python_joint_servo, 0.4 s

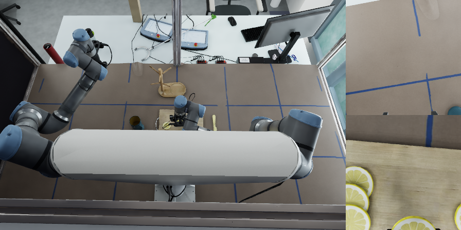R joints 29 -43 84 -91 110 -114, 432 -29 58, 0 0 -100, -5 100 0, 57. L joints -79 -126 -97 -60 -135 -7, 649 486 375, 0 1 -100, -17 -99 -1, 60. Camera -189 -13 1516, 42 2 -91, 1 -100 -2
right.servo_j([0.500, -0.744, 1.471, -1.589, 1.918, -1.984])
right.gripper.move(0.057)
left.servo_j([-1.382, -2.199, -1.692, -1.042, -2.353, -0.121])
left.gripper.move(0.060)

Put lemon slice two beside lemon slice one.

right.servo_j([0.445, -0.657, 1.361, -1.554, 1.883, -1.940])
right.gripper.move(0.017)
